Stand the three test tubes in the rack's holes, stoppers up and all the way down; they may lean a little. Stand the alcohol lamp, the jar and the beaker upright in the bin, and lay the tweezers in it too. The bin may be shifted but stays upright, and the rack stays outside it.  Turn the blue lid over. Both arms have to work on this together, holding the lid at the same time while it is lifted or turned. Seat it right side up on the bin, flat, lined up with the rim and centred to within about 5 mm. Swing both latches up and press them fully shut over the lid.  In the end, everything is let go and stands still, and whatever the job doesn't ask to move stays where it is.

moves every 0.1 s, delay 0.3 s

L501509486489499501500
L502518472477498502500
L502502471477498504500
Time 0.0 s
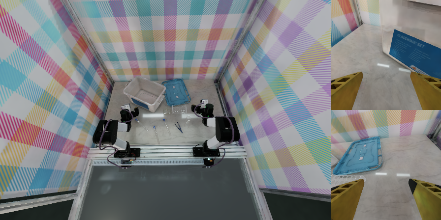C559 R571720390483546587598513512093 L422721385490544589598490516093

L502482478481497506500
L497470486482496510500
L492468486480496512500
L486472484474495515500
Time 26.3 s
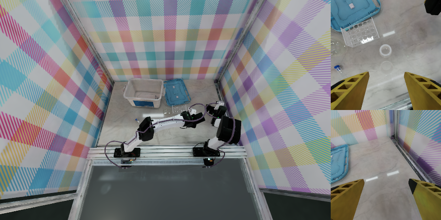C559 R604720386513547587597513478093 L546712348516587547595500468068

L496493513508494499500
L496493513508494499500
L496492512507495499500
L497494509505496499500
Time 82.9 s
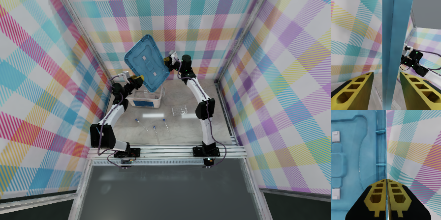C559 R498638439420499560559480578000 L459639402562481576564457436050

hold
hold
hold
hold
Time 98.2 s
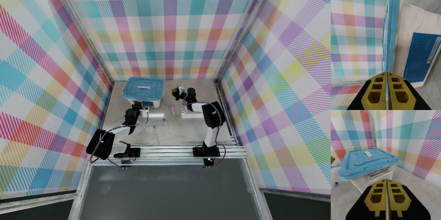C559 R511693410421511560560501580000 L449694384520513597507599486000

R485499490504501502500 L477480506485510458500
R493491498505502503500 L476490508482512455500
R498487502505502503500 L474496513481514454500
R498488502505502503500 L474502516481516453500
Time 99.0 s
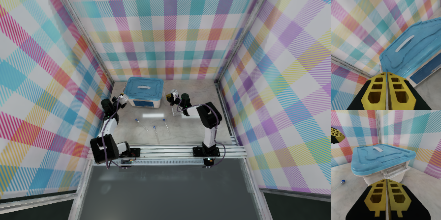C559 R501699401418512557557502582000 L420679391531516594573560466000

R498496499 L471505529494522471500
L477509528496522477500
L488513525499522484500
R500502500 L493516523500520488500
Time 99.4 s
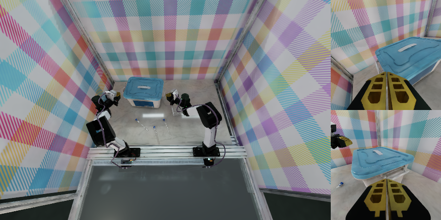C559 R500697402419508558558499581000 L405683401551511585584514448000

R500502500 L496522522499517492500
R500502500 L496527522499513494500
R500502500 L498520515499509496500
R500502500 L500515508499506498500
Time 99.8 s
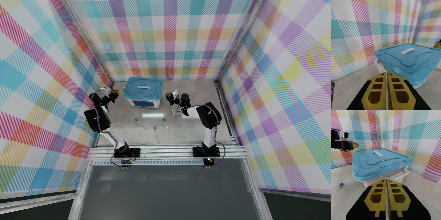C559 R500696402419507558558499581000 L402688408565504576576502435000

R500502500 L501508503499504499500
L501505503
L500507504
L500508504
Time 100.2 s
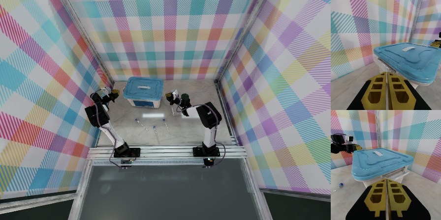C559 R500696402419507558558499581000 L400692412571501571571498429000

L499508504
L500510502
L501507501
L501503501
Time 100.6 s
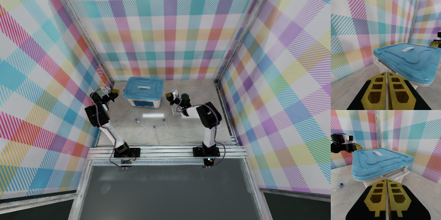C559 R500696402419507558558500581000 L400692413572501570570499428000

hold
hold
hold
hold
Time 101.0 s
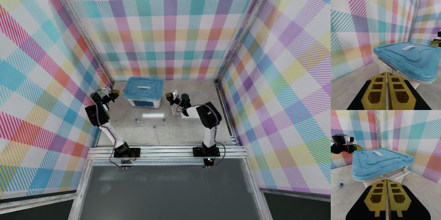C559 R500696402419507558558500581000 L400693413572501569569498428000

hold
R499505501503499502500 L501506501505499500500
R499510502508498505500 L502512501510498501500
R499526504506498504500 L504530502508498499500
R500534505505498503500 L505542502504497497500
R498528507504498503500 L506540504502497497500
R497521509504498503500 L506534506501496497500
R496508512505499503500 L505521508502495499500
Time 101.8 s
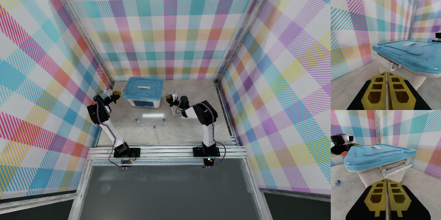C559 R499709403419509558558501581000 L402703414573498568568500427000

R493497516507499503500 L504512511502495500500
R490487519508500504500 L506503513503494500500
R487484520508500504500 L508500514503494501500
R484481519507500504500 L511498513503495501500
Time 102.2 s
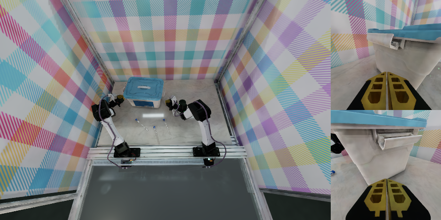C559 R499723404419514557558504581000 L405715415573498568568495427000

R482480518506500503500 L513497512503495501500
R480481515505499503500 L513497510501496500500
R479484512504499502500 L512497507500496499500
R485486509 L506494504499496499500
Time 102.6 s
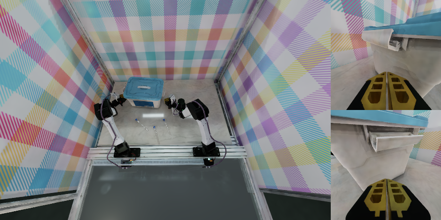C559 R495721409419510557558502582000 L410715418574497568568496426000

R491486506 L501490502499496499500
R496481505 L497485501499496500500
R498474506503500501500 L496479500501496500500
R500467505504500502500 L494474500502496501500
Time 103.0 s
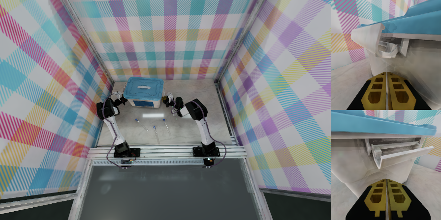C559 R491719410418508556556502583000 L414715420574497567567495426000

R502460505506500503500 L492468500503496501500
R504454505507500504500 L490468500503496501500
R506451504507500504500 L488469500503496501500
R506452503507500504500 L488472500503497501500
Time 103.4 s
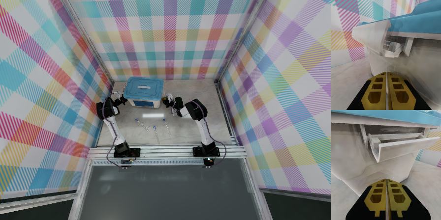C559 R491722410418513556556504582000 L414714420574498567567493426000

R508456502506500503500 L486471500503497501500
R510461502505500502500 L485469500504497502500
R511464501505500502500 L483465500504497502500
R511463501505499502500 L484464500505497502500
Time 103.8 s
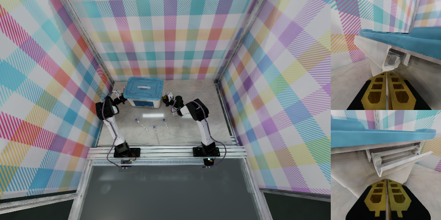C559 R491716411418510556557502582000 L414712420574498567567493426000

R510462500506499503500 L484464500506497502500
R508464500506499503500 L486468499505497502500
R507466499506499503500 L487471498505497502500
R505469499506499503500 L489472498505497502500
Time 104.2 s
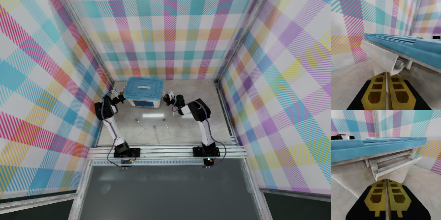C559 R494713411419510557558503582000 L411709421573498568568493427000

R505469499506499503500 L490473498505498502500
R504468500506499503500 L491473498505498502500
R504468500506499503500 L491473498505498502500
R504468500506499503500 L491474498505498502500
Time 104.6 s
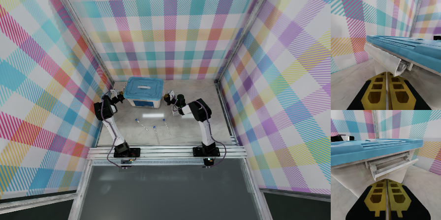C559 R494712411419510557558503582000 L410709421573498569568493427000

R504468500506499503500 L492476498504498502500
R503471500506499502500 L495483499503498502500
R501475500506499503500 L500488499
R498483499505499502500 L503493500
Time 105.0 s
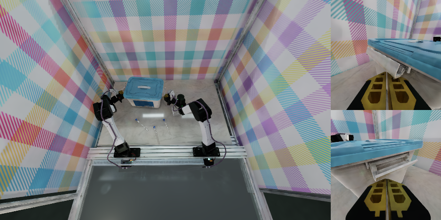C559 R495711411419510557558503582000 L409706421572497569569495428000

R498493500 L504498500
R498498500 L503501500
R498498500 L503503500
R498498500 L503503500
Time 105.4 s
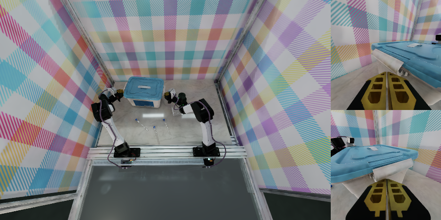C559 R496705411418506557557501582000 L407701421571496570570497429000

R499498501 L503503500
L503503500
L503503500
L502503500
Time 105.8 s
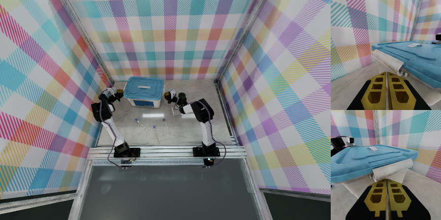C559 R496705411418506557557500582000 L407701421571496570570498429000

L502503500
L502503500
L502503500
R499502501 L502503500
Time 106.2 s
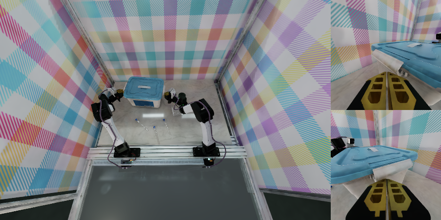C559 R496704411418505557557500582000 L407701421571496570570498429000

R499502501 L502502500
R500502501 L501502500
R500502501 L501501500
R501500502499500499500 L501499501
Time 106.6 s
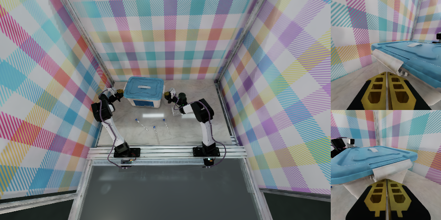C559 R496704411418505557557500582000 L407702421571497570570498429000

R502499503 L501496503499501499500
R500497503498500499500 L502495503
R499495503 L502494503498500499500
R496492501 L503490502499500500500
R495489500499499499500 L503486501
R495489499 L502486500
R495489498 L502488500
R496490497 L498495500
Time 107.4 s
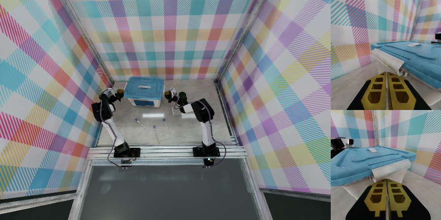C559 R497704413419506558558500581000 L408701421571497570570496429000

R496490497 L497500500
R496489497 L497501499
R496489497 L497500499
R496489496 L498500499
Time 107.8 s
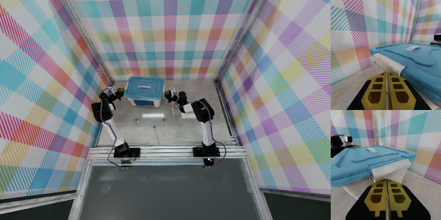C559 R496704413419506558558501581000 L409698421571496570570499429000

R496490496 L498500499
R496490496 L497500499
R496491497 L498500500
R496492497503499501500 L498500500
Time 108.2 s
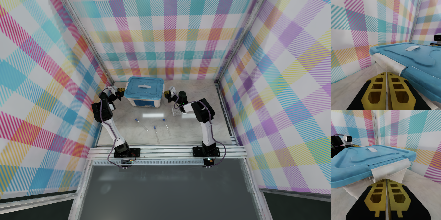C559 R496703413419508558558501581000 L409698421571497570570497429000

R497495498 L498500500
R501503500 L498500500
R501507501
R502508501
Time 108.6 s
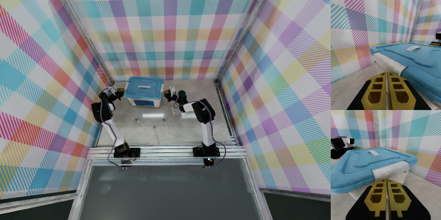C559 R495699413418505557557500582000 L409698422571497570570497429000

R502508500
R501508500
R501509501
R502510501
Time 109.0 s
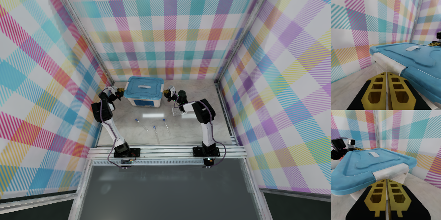C559 R495699413418505557557499582000 L409698422571497570570497429000

R502510501
R508510498497500499500 L494502498499502501500
R515510495497500498500 L488505496497503501500
R521509491496500498500 L483503494495502500500
R524507488495501497500 L477498494494499500500
R530500489494505497500 L478495493492496498500
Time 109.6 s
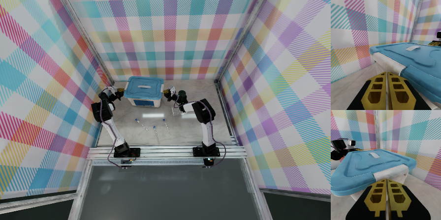C559 R495698412417504556556498583000 L409699421572498569569496428000

R533494490494507497500 L483492490489494496500
R543501488490511496500 L491493483485493494500
R553514487486515495500 L496499475480491491500
R571529489481522493500 L500506470476489490500
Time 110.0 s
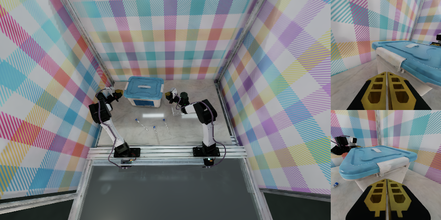C559 R499701408417507555556500583000 L404699419571502570570491429000

R584535493479528493500 L501510467474487489500
R596539495478533493500 L503517467472486489500
R601541494478536494500 L504524466470486488500
R602543489478538495500 L507532467465484486500
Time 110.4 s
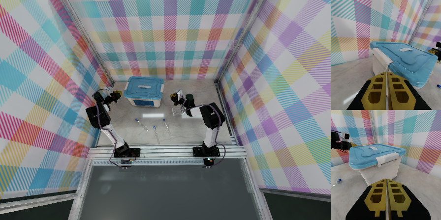C559 R516702402426516565566505575000 L405694409567510574573473437000

R601544483478538496500 L510538466460483484500
R595542477480536497500 L516540464454481483536
R590539473482534498500 L523540463450480483536
R571533474485527499500 L530540462447479484523
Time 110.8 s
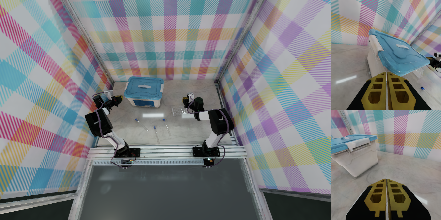C559 R544710399451531582587510548000 L409697398559524577575450457000

R555527477487522500500 L532540460446479485500
R534520483490515500500 L530538458445476488500
R522516487492511501500 L527535456444475492500
R515515489492508501500 L524528453446474498500
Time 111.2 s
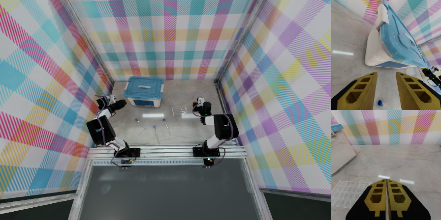C559 R565717394474540588597511523000 L418703389552549570571430495036

R514514489493507501500 L520518452449473503500
R514514489493507501500 L515510449452474510500
R514513490493507501500 L512507445454475515500
R511511491494506501500 L512507450459480520500
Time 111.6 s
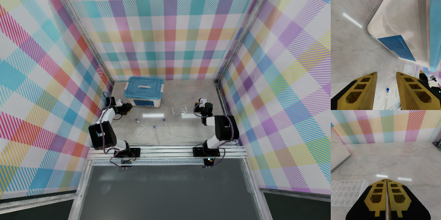C559 R567717393477541588597511520000 L428710378545574550565434537036

R506508495496504501500 L512507455463484524500
R503505497498502501500 L514513470471491523500
R501502499 L515521483476495522500
L507533482479497518500
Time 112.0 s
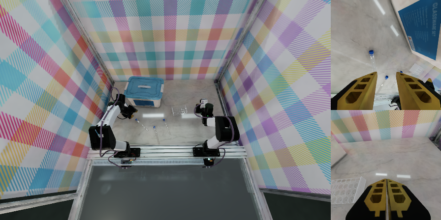C559 R570720391482546587598513514000 L438710364527594521565467568036

L501537478481498516500
L494527482486497512500
L491521485489497509500
L490516488491497508500
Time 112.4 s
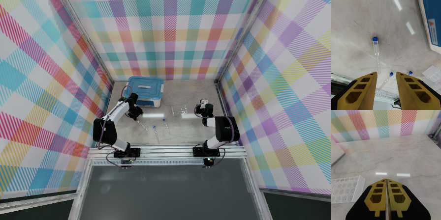C559 R571720390482547587598513513000 L446716360513599504569488571036

L491513489492498507500
L491513489492498507500
L492513489492498506500
L493511490492499505500
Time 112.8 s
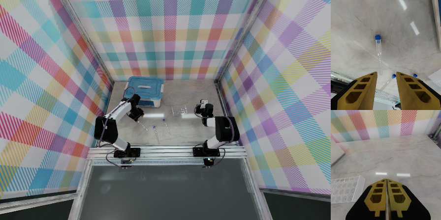C559 R571720390482547587598513513000 L446718359510599502569491572036

L495507492494499504500
L497502495497500502500
L499500498
hold
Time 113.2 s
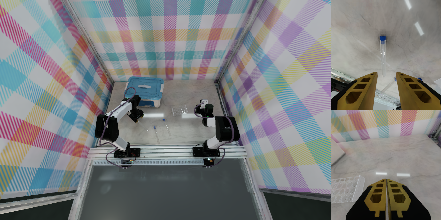C559 R571720390482547587598513513000 L444721358506600496568498573036

hold
hold
L508512501497502492500
L515524503495504484500
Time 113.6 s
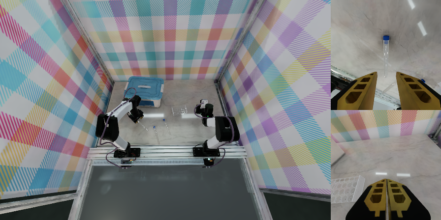C559 R571720390482547587598513513000 L443721357505600495568501573036

L512536502492502484500
L507540505493500485500
L504532508497499489500
L505525510501500491500
L505518507502500493500
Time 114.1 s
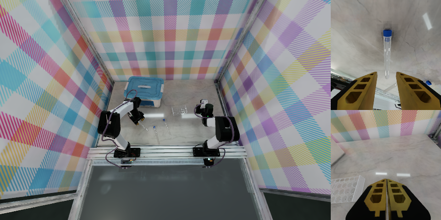C559 R571720390482547587598513513000 L444731354512598483569505572036

L504516504501500494500
L503511504501500494500
L503507505501500494500
L503503507502499495494
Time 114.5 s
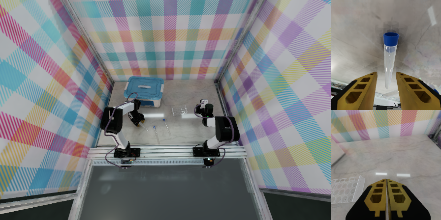C559 R571720390482546587598513513000 L444737354514597480569505573036

L503503506502499495494
L503503506502499495488
L502503505502499496488
L502503504501500497488
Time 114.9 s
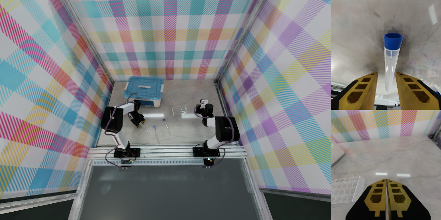C559 R571720390482546587598513513000 L445739353515597479569504572031

L501502502501500498489
L499502501500500499491
L499502500500500500492
L499502500500500501495
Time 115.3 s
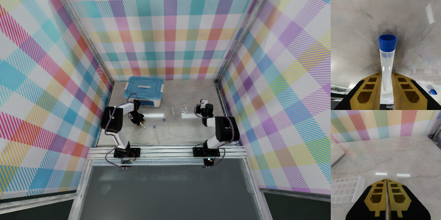C559 R571720390482546587598513513000 L446739355520596481568500573015

L499502499500500501495
L499502499500500501504
L499502499
L499502499
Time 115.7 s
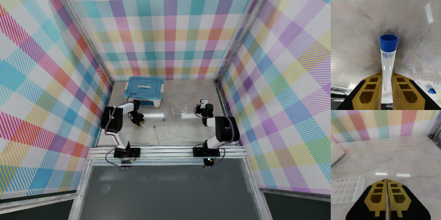C559 R571720390482546587598513513000 L446739355520596481568500573014

L499502499
L499502499
L499502499
L499502499
L499502499
L499502499
L499502499
L500502499
L500502499
L499502499
L500492499501504500500
L501482499502508499500
L503477503506512499500
L505471507510516498500
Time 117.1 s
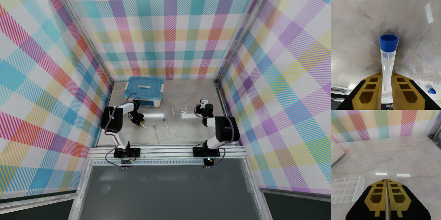C559 R571720390482546587598513513000 L446739355520596481568500573014

L510465514518522497500
L513460521524527496500
L518458523529532497500
L522460524533536497500
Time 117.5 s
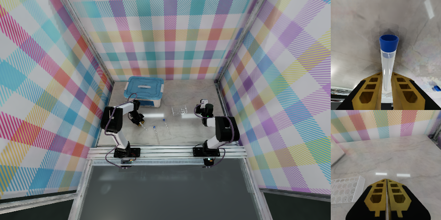C559 R571720390482546587598513513000 L446738355520596481575497566014

L525460525535538499500
L526460524537538500500
L528457525538536501500
L531454527539535502500
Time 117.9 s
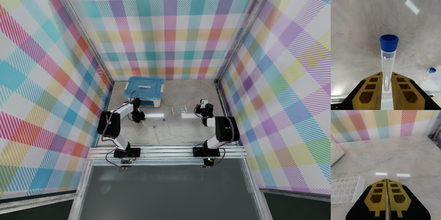C559 R571720390482546587598513513000 L451729359522598500592480534014

L535448528539532501500
L538444528539529500500
L539442530539525498500
L541439533539522497500
